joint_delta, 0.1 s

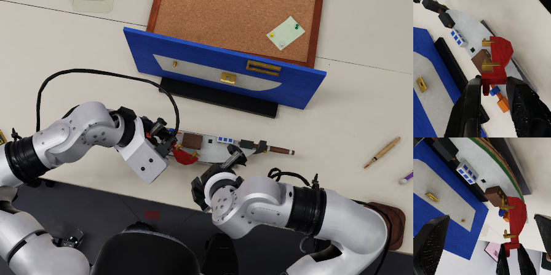R joints -96 -58 64 -38 -38 -57 69, 241 -37 171, 54 24 -81, -76 55 -34, 80. L joints -69 70 -48 -23 -17 10 -66, 264 55 170, 13 -55 -82, -70 54 -47, 21. Camera 82 -54 940, 26 5 -96, 20 -98 0

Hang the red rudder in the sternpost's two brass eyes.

R557421459537552546426501 L547612498452595323478479
